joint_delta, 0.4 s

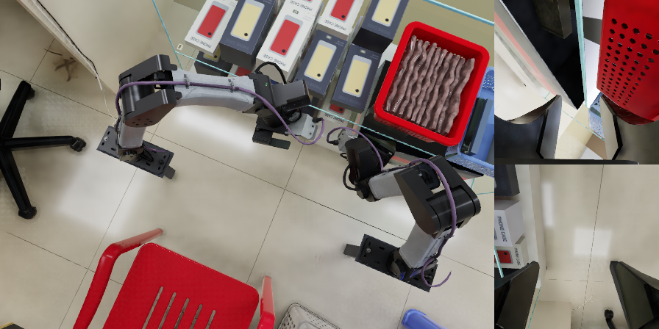R joints 124 113 78 -38 10 29, -214 -62 30, -2 33 -94, 100 7 0, 86. L joints -135 118 31 34 45 -51, -310 283 -41, -80 19 -57, -57 6 82, 43. Camera 63 -20 975, -16 -7 -99, -39 92 0

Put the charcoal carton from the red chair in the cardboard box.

R500500500500500500501 L508520497449508511499
